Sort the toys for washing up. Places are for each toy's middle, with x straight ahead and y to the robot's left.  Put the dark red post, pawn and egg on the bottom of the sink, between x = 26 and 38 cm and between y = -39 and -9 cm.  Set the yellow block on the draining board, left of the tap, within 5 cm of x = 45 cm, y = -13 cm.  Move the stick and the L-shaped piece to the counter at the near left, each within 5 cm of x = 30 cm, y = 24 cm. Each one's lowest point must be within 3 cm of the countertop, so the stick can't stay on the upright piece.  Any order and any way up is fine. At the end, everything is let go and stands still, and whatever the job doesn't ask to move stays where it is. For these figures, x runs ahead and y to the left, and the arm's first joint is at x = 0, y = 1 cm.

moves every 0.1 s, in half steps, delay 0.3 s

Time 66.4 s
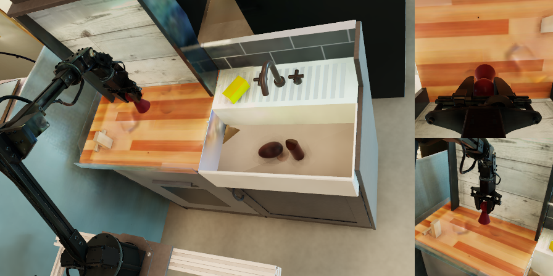C553 R383650372501600500404501528030

R633516430502520501490
R629540429500518500490
R623560428500516500490
R603590432498514501490
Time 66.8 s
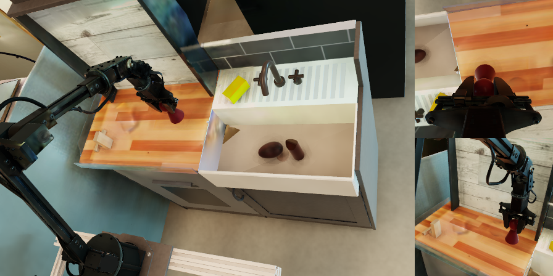C553 R408653359501600500407501536030

R582618434493512504490
R555614462495508503490
R537598486500506500490
R518572495
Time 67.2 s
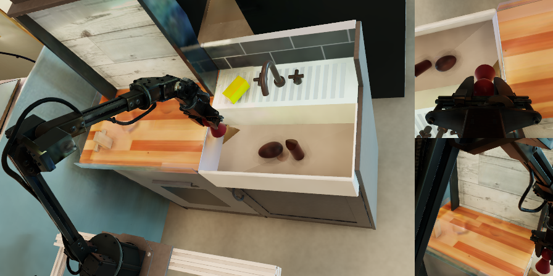C553 R428667349503600503409501542030

R507554498
R502536499
R502526499
R497512495497500503504
